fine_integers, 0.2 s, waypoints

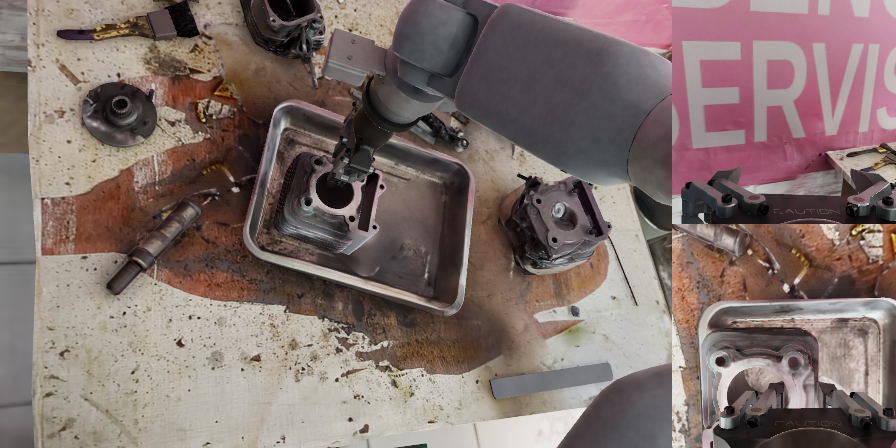R 498 -335 103, 0 0 -100, 94 -34 0, 29. L 419 311 253, 92 -29 -25, -29 -96 1, 101. Camera 146 -2 847, 33 -38 -86, -13 -92 36
49771,-33548,10273,25673,18079,-11,2936,41904,31149,25330,23172,-3389,17936,10100

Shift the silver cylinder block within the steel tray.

49487,-33410,8620,25726,18090,-39,0,41904,31149,25330,23172,-3389,17936,10100
